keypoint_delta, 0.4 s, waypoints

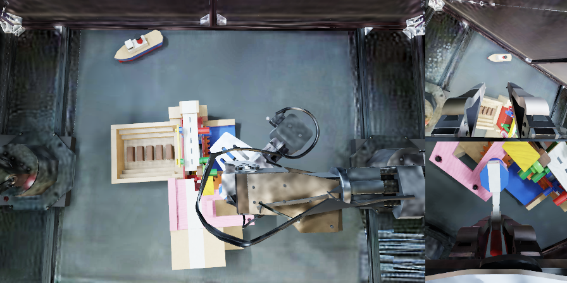R 74 498 10, 17 97 16, -71 1 70, 13. L -358 304 199, 25 86 44, 82 -43 38, 32. Camera 699, 0 99 12, 100 0 0

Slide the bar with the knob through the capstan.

R498500498487501506506501488 L500500500503499501495502499
